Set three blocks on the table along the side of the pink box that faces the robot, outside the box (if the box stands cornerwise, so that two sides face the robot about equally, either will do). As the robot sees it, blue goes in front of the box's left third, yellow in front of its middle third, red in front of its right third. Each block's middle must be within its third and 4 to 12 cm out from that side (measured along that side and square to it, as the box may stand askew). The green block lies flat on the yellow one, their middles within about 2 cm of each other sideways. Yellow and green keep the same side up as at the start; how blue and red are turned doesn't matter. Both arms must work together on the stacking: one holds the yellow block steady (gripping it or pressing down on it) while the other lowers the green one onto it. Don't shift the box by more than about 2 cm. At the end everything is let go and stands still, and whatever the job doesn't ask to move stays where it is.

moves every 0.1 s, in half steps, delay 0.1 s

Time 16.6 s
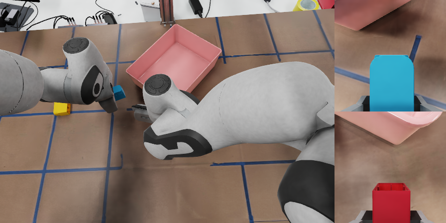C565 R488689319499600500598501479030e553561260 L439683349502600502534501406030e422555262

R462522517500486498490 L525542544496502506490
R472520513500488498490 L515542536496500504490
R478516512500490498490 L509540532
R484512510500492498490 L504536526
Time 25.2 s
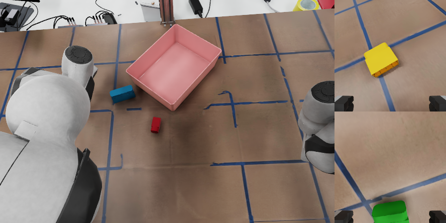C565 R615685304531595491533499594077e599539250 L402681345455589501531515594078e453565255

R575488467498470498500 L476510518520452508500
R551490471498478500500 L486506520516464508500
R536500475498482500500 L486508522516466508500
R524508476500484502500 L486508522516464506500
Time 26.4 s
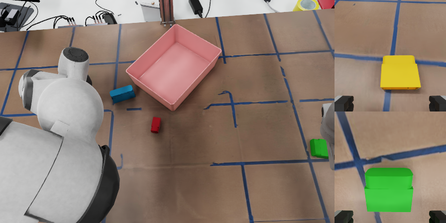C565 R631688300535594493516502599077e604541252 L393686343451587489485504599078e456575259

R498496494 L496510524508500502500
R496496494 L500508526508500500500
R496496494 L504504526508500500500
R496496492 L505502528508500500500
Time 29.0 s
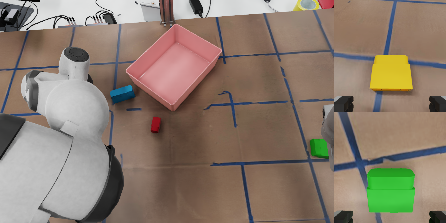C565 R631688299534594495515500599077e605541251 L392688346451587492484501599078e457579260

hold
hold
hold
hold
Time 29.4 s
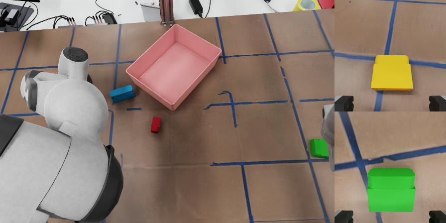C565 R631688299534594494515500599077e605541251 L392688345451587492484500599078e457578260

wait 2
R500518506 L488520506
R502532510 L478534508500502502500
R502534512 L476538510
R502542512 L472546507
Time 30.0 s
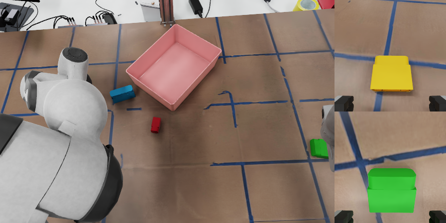C565 R631689299534594494515501599077e605541252 L391688346451587492484500599078e456578261

R502546514 L474550508
R500546512 L478550508
R498544512 L482546510
R498534512 L488536512
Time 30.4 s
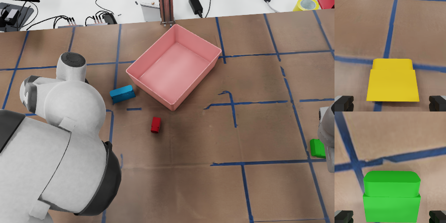C565 R631693299535593493515501599077e606544255 L388693345451587492484500599078e455580263

R500530510 L490532512
R500528508 L492532510
R498528504 L492532508
R498528502 L490534506
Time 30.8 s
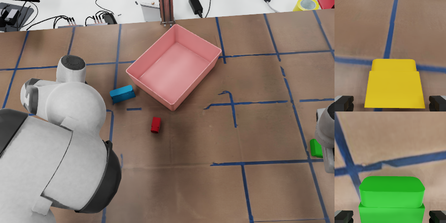C565 R631695299535593493515501599077e606546258 L387695344450586492484500599078e454582264

R498528502 L488534504
R498524506 L490530506
R500520508 L492526508
R500516508 L494522508
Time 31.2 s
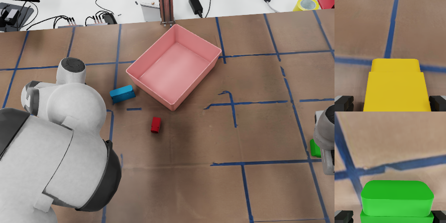C565 R631697298535593493515502599077e606547260 L386697343450586492484500599078e454583264

R500514508 L496520510
R500512508 L498520510
R500512508 L498520510
R500512508 L496518510
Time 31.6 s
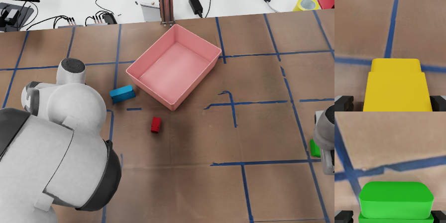C565 R631698298535594494515501599077e606548260 L386698343450586492484500599078e454583265

R500510506 L496514508
R500506504502500502460 L498508506500502500460
R500502502500500500460 L500502504500502500460
R500500500500500500460 L502498502500500500460
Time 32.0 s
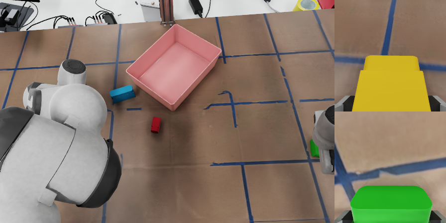C565 R631699299534594495515500599062e605549262 L385700344450586492485500599062e453585266

R500500498500500500460 L502498500500500500460
R500500498500500500460 L502498498500500500460
R500500498500500500460 L500498498500500500460
hold
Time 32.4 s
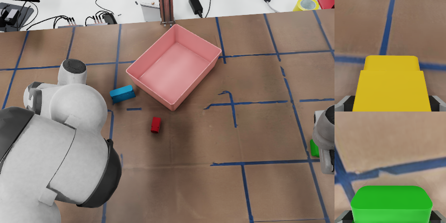C565 R631699299534594495515500599062e605549262 L385700345450586492485500599061e453585266

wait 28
R498480500 L500480500
R498462500 L500460500
R482438500500508500490 L504440498500514500490
R466418501500516500490 L508428496498526498490
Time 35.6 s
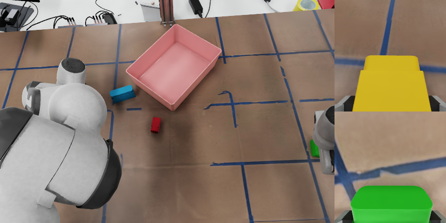C565 R630699299533594494516500599062e605548261 L385697345450586494486499599061e454584265

R444412503500522498490 L516426492498538498490
R428414499498526498490 L522426488498546498490
R418426494498526498490 L532432487498550500490
R412438490496528498490 L540436483498552500490
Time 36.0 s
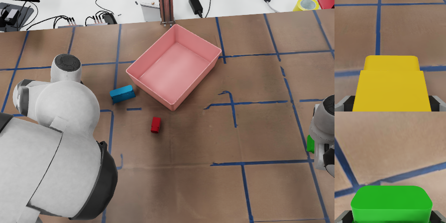C565 R622691300532594492528499596062e602542254 L387687346450586503505499600061e454575260

R410450490496528498490 L550442481498554500490
R408456492496530498490 L554448481498554500490
R408460492496530498490 L560456481496554500490
R408462494498532496490 L562462481496554500490
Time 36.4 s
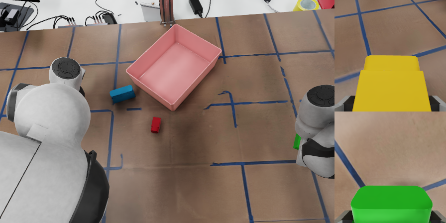C565 R609686300530595487542500591062e597539249 L394679345452586517532499595061e454566253

R408462494498532496490 L564468483498554500490
R408462496498532496490 L566472483498554498490
R408460498496532498490 L568480483498554498490
R408460500496532498490 L570484483498554498490
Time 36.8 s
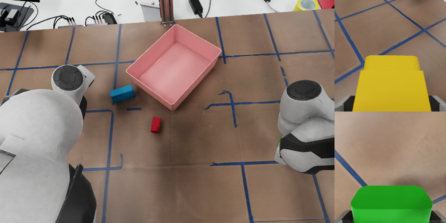C565 R595683299528594482555500583062e592537247 L404674343458586529557500582061e453559248

R408460504498532498490 L572490485498554498490
R406462504498532498490 L574492485498554498490
R406462502496532498490 L574494487498554498490
R404462502496532498490 L574496487498554498490
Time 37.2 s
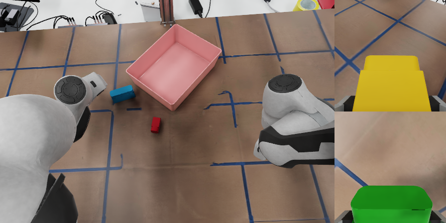C565 R581680300525594478568499573062e588537246 L415673340467586539577501563061e450554245

R404462502496532500490 L572496489498554498490
R402464502496532500490 L568496491498554496490
R402464502496532500490 L568498491498554496490
R400466502496532500490 L566498493500554498490
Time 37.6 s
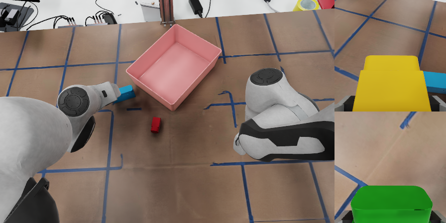C565 R567677300521594475579499561062e585537245 L427673338479586546592501539061e447551244

R398468502494532500490 L566500493500552498490
R398470502494532500490 L566502491500552498490
R396472502494532502490 L566508491498554498490
R396474504494532502490 L564512493498554498490
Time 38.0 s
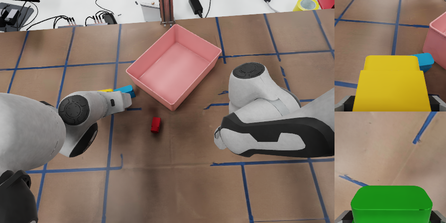C565 R554674301517595473588498548062e582537244 L438674336493586550599501513061e442549246

R394476506492530502490 L562518495500554500490
R394478508492530502490 L560522497500552500490
R392478510492532502490 L558532501500552500490
R392480512492532504490 L558540505500552500490
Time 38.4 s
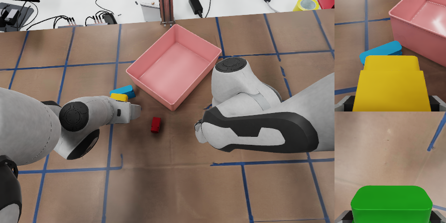C565 R540671302512595471594498533062e579538246 L448676332508587549599500484061e437549250

R392480516492532504490 L550552511502552500490
R392480518492530504490 L542566515502552500490
R392480522490530502490 L534580517500552500490
R392480524490530504490 L530588519500554500490
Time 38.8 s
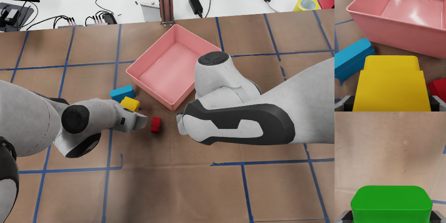C565 R527669304507595470598498517062e575540248 L456681330521587545591500458061e433552255

R391482528490530504490 L520588520500544500490
R391482532490530504490 L514586524502536498490
R393482536490532504490 L510578522502522498490e479572564
R393484540490532504490 L510570522500514498490e485564552
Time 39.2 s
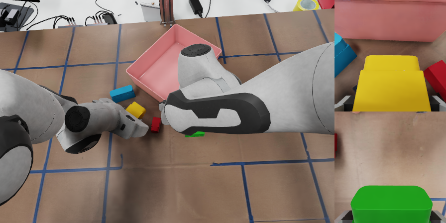C565 R514668309502595469600498501062e571544253 L459690330529587539579501439061e430560264

R395484544492530504490 L508556520500506498490
R397486548492530504490 L504544522
R399486552490530504490 L504534522
R403486554490530504490 L502530520
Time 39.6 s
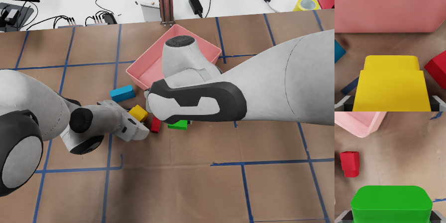C565 R501667316497595470599499485062e567549258 L460696330531587537576500435061e429565268

R405490558490530506490 L502528520e486528522
R407492562492530506490 L500526518e484526522
R405496562492528504490 L500526518
R405500560492528504490 L496524516
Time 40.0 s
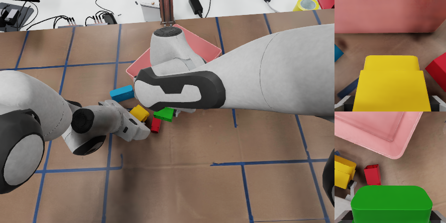C565 R490668324491595471595499469062e562557263 L461697330532587538576500435061e429566269

R403508556492528504490 L494522514
R403514554492530506490 L496520514
R405526548492530506490 L498520514
R409536544492528506490 L498518514
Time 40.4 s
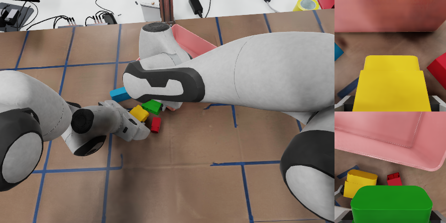C565 R479671332487595473589499454062e557566267 L460698331532587538576500435061e428567270

R415548536492528506490 L498514512e484512512
R421554531494528506490 L500510508e482508510
R436536523494520508490 L500504504
R444532517496516508490
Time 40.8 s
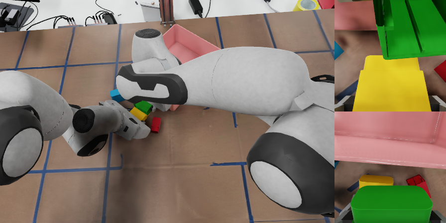C565 R471681336484595473581498442062e551577271 L460700332532586539577500436061e426569271

R452524513498512510490
R458516509498510508490
R464514505498506508490
R466510503498504508490 L498500496
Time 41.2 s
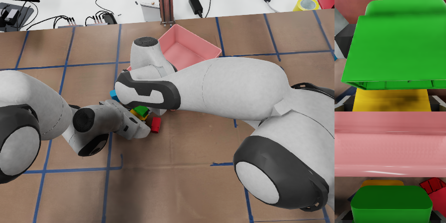C565 R468688337482595474578497437062e548584272 L460700333532586539577500436061e425569272

R468504503498502508490 L498500496
R472500501498502510490 L498498496
R474498502498502510490 L498498496
R476498500498502508490 L498498496
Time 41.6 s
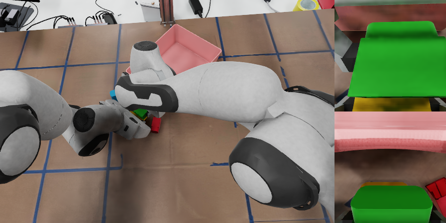C565 R466691337482595474577498436062e547587272 L460700333532587538577500436061e425569272

R478502498498500508490 L498498496e486496502
R478506496498500508490 L498498496e484496502
R478506496498500508490 L498498496
R478508494498500508490 L498498496
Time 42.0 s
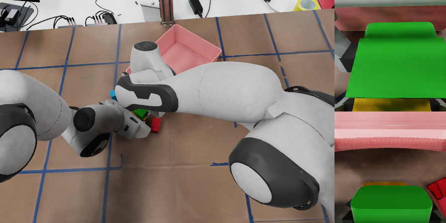C565 R466691337481595474577498436062e547587272 L460700333532587538577500436061e424569272

R478508494498500508490 L498498496
R478510494498500506490 L498498496
R480510494498500506490 L498498496
R480510494498500506490 L498498496
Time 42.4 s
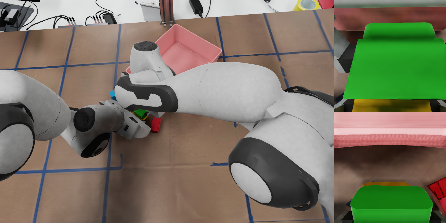C565 R466692337481595475577498436062e547587272 L460700333532587538577500436061e423569272

R480510494498500506490 L498498496
R480510494498500506490 L498500496
R482510494498500506490 L500500496
R482510494498500506490
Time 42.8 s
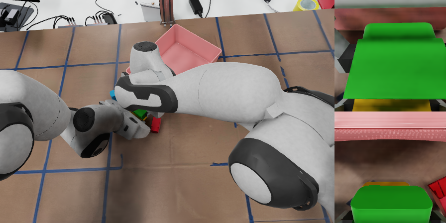C565 R466692337481595475577498436062e547587272 L460700332532587538577500436061e423569272

R482510496498500506490
R484510496498500506490
R484500496498500506517 L502494498
R484492496498500506517 L502488498
R486484494498500506516 L502488498500500500518
R488474492498500506500 L502488502500500498518
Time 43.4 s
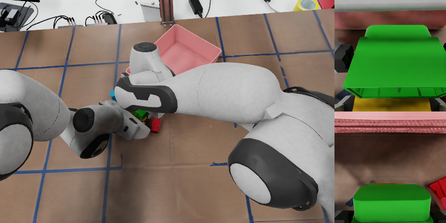C565 R466692337481595474577498436078e547587272 L460700331532587538577500436061e423568272

R488444492498500508500 L494478498502498498518
R488420492498500508500 L486470492
R486402494498500506500 L478450486
R484394494496500506500 L474432482
